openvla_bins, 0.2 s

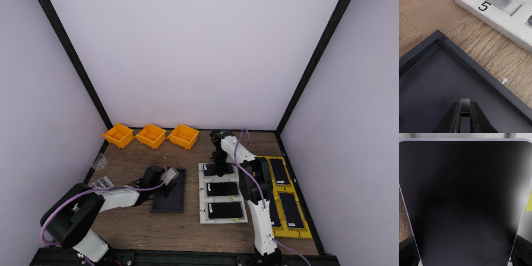R 106 194 925, 0 70 71, 11 71 -70, 76. L -129 256 872, 54 11 83, 69 51 -51, 7. Camera 859, 1 -69 -73

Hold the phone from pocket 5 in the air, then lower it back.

118 131 122 128 117 116 102 133 133 115 127 129 130 10
